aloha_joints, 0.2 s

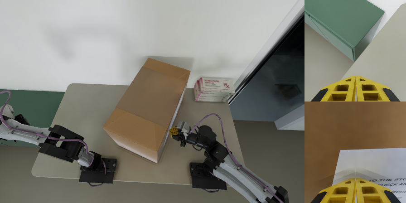R joints 41 31 17 -2 -25 -8, 151 -86 200, 38 89 -25, 92 -39 1, 0. L joints 80 85 83 -55 26 32, 136 655 261, 51 41 -75, 64 -77 1, 0. Camera -128 6 938, 53 2 -85, 4 -100 1
[1.390, 1.478, 1.453, -0.962, 0.445, 0.555, 0.00, 0.720, 0.542, 0.290, -0.031, -0.430, -0.136, 0.00]

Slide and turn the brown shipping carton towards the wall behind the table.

[1.390, 1.478, 1.453, -0.962, 0.445, 0.555, 0.00, 0.973, 0.613, 0.286, 0.185, -0.219, -0.034, 0.00]
